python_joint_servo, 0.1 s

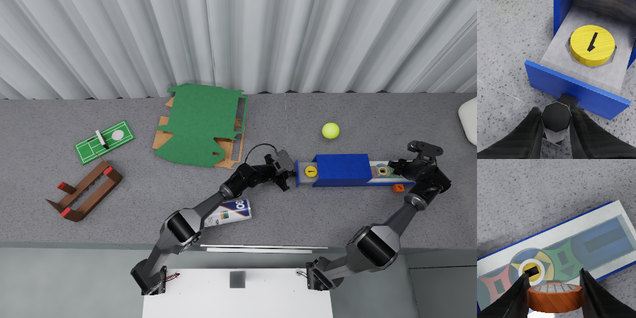R joints -46 99 -95 15 63 -26, 331 -591 135, 45 -20 -87, -39 -92 1, 36. L joints -51 127 -113 -21 35 27, 356 -200 64, 31 -67 -67, -91 -41 -1, 20. Camera -1 -4 1056, 38 -1 -92, -3 -100 0
right.servo_j([-0.799, 1.735, -1.653, 0.263, 1.093, -0.451])
right.gripper.move(0.036)
left.servo_j([-0.885, 2.213, -1.979, -0.367, 0.612, 0.473])
left.gripper.move(0.020)

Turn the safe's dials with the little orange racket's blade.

right.servo_j([-0.781, 1.745, -1.684, 0.304, 1.128, -0.511])
right.gripper.move(0.000)
left.gripper.move(0.000)
